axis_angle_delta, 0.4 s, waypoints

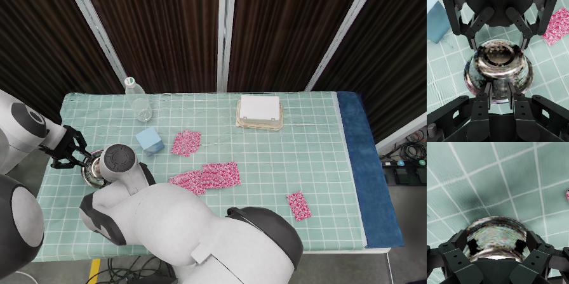R 424 382 32, 11 40 -91, -97 24 -1, 82. L 444 466 95, -8 -32 -94, -97 24 0, 23. Camera 214 13 892, 39 5 -92, 12 -99 0

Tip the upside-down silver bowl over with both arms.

right position: -0.3 -0.6 0.2; rotation: 0.97 -0.22 0.02 9.0; gripper: 8.2
left position: -0.9 -3.0 1.6; rotation: 0.97 -0.24 0.01 5.6
